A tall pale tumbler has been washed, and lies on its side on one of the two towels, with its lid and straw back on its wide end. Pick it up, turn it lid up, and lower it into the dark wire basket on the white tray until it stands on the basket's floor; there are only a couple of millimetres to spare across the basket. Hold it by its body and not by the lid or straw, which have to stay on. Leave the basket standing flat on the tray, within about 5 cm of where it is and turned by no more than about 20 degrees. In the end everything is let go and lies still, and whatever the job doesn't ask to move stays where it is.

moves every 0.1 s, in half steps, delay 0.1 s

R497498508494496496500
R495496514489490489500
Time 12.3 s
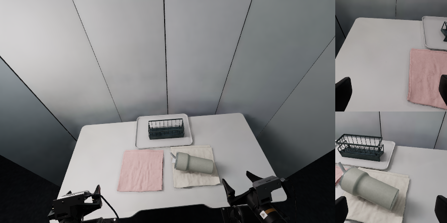C548 R564654301476542587596499527100 L418655290485551585598497519100

R490492527481482481500
R485490539478474476500
R483492547476470472500
R478494553476470472500
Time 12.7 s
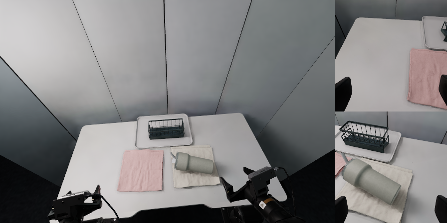C548 R562654304471553579593495537100 L418655290485551585598497519100

R478498559478470470500
R476504560478468470500
R470510562478466472500
R466514562480466475500
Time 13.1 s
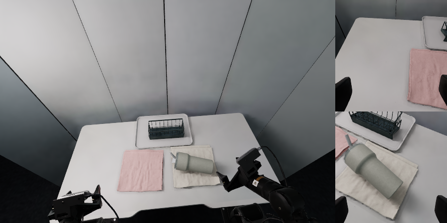C548 R559655313468569565584488554100 L418655290485551585598497519100

R464522562480466473500
R464528562482464473500
R460536561482464473500
R458542561482462475500
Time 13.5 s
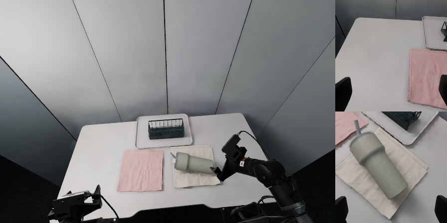C548 R553659321468581548570486570100 L418655290485551585598497519100

R454550557482462475500
R454556555482462475500
R452560549482462477500
R453564547483462479500
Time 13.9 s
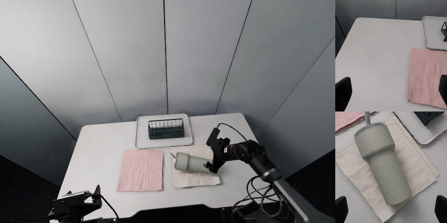C548 R545667329471591531552488584100 L418655290485551585598497519100

R466550534489472485500
R468548528491474485500
R468548526491474485500
R468550524489474485500
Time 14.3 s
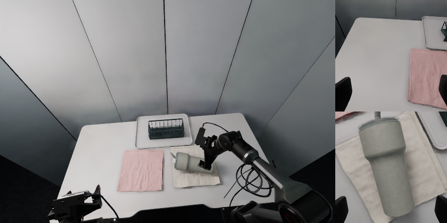C548 R539676334475595518537492592100 L418655290485551585598497519100

R479538519493482489500
R483532515495484492500
R485530513496486494500
R485528513496486494500
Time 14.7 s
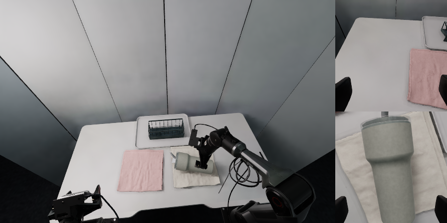C548 R536683336479597510528496596100 L418655290485551585598497519100

R487526513496486494500
R487522511496488494500
R489522511498490496500
R489520509498490496500
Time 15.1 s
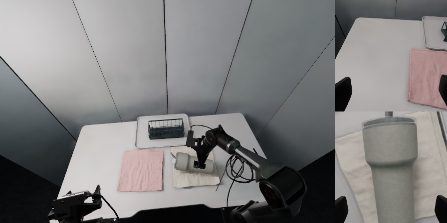C548 R534686336481598507523498597100 L418655290485551585598497519100

R489520509498490496500
R489518509498490496500
R493514508498494496500
R495508508
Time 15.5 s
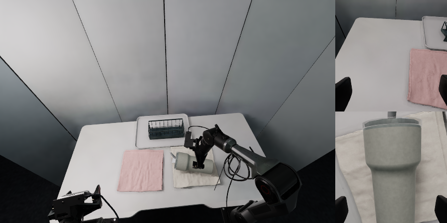C548 R533689337482598505520499598100 L418655290485551585598497519100

R498506506
R500506506
R500506504
R500504504
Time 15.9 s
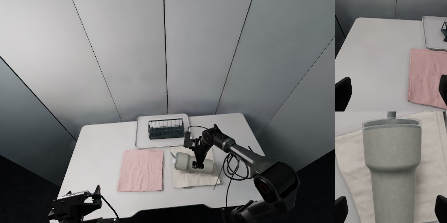C548 R532689337482598504519499598100 L418655290485551585598497519100

hold
hold
hold
hold
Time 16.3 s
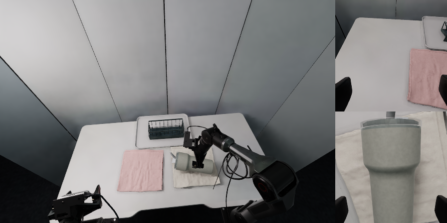C548 R532689338483598504518499598100 L418655290485551585598497519100

R496520502498498494500
R494538502497500486500
R494564502496500476500
R496572504496504472500
R498566504498504474500
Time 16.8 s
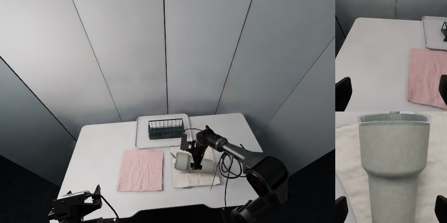C548 R531695338490599502516500599100 L418655290485551585598497519100

R500554504499504482500
R502544504501504490500
R502536504500504496500
R502532502
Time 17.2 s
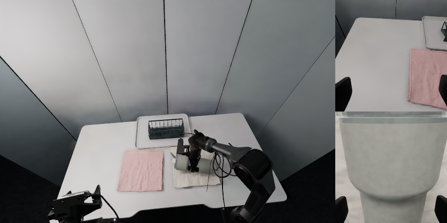C548 R531705338502600501516499599100 L418655290485551585598497519100

R504524496
R506522494
R507522492
R509524493
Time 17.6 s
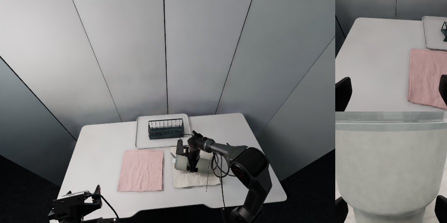C548 R530708339502600502516498599100 L418655290485551585598497519100

R509526493
R509524493
R509518493
R509512493
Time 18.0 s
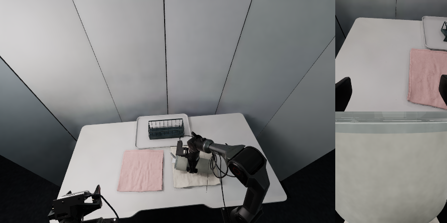C548 R530712339502600501516498599100 L418655290485551585598497519100

R509508493
R509506493
R509504493
R504502496
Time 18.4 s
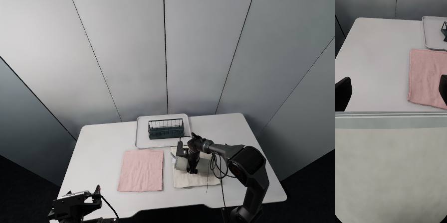C548 R531713338502600501516499599100 L418655290485551585598497519100

hold
hold
hold
R500500500500500498460
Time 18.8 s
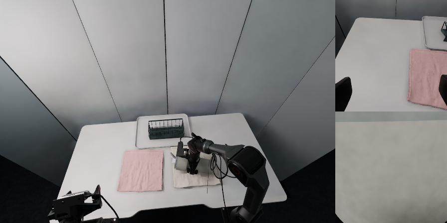C548 R531713338503600500517499599100 L418655290485551585598497519100

R500500500500500498460
R500500500500500498460
R500500500500500500460
R500500500500500500460
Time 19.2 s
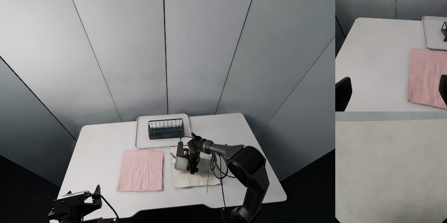C548 R531713338503600501517499598082 L418655290485551585598497519100

R500500500500500500460
R493476508504500502490
R487452517508500507490
R473414538519504515490
R460378557531508522490
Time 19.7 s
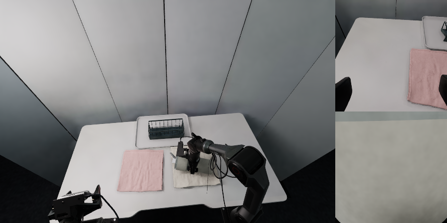C548 R531713338503600500517499598082 L418655290485551585598497519100

R448358577538514531490
R444358584542518533490
R446370584542520535490
R448380587541524537490
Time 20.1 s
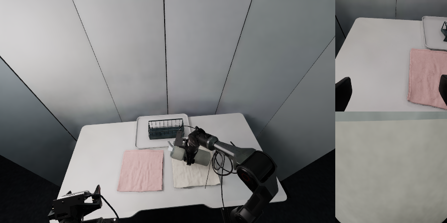C548 R525696348493598516526486596082 L418655290485551585598497519100

R447386591541524539490
R445386594543526541490
R445386598543526543490
R445386600543526545490
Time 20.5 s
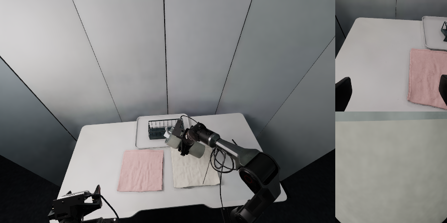C548 R518686358482593532541477588082 L418655290485551585598497519100

R445388600541524547490
R445392600541524547490
R445396598539522549490
R445396596539522551490
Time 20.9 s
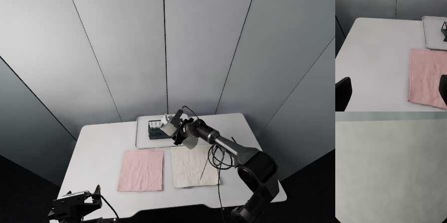C548 R511677371472583548558474578082 L418655290485551585598497519100

R459408573533514538490
R459406571533514542490
R457400575535516545490
R450396587536516553490
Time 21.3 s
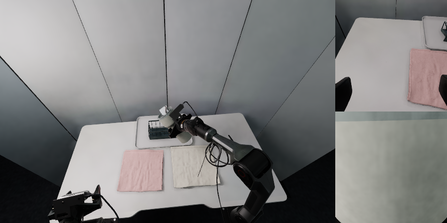C548 R506673380465573558569478569082 L418655290485551585598497519100

R447390591538516559490
R448392587540514561490
R448394581538514563490
R462400559531510550490
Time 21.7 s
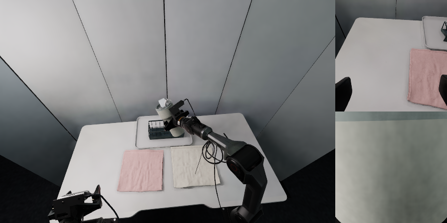C548 R499671391457558569579488560082 L418655290485551585598497519100

R464408552531506546490
R469414548531504544490
R468414550531504546490
R475420540527502538490
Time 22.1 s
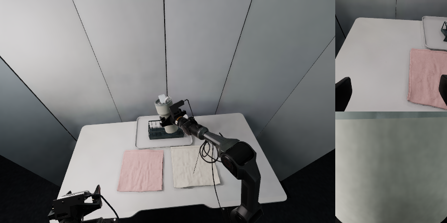C548 R495671397452548573583498556082 L418655290485551585598497519100

R482422531526502530490
R486422523526500524490
R486424521525500522490
R489428519525500522490
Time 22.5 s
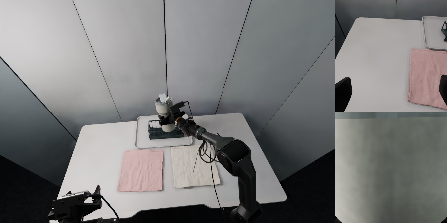C548 R493673401449540576584506554082 L418655290485551585598497519100

R489432517523500522490
R491436517521500521490
R495434514519502519490
R497432512517502515490
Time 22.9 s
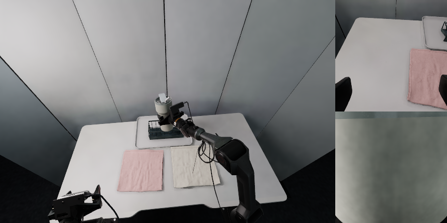C548 R492674402447536577584508554082 L418655290485551585598497519100

R497432510517500513490
R497432510519500511490
R497432510517500513490
R497432510519500511490
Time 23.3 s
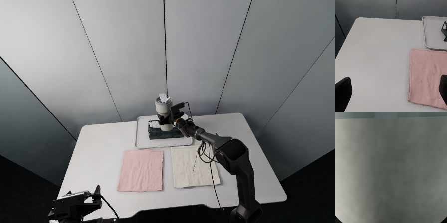C548 R492674402447536577584509554082 L418655290485551585598497519100

R495434510517500511490
R495442508515500511490
R498452506511500509490
R500460504508500507490
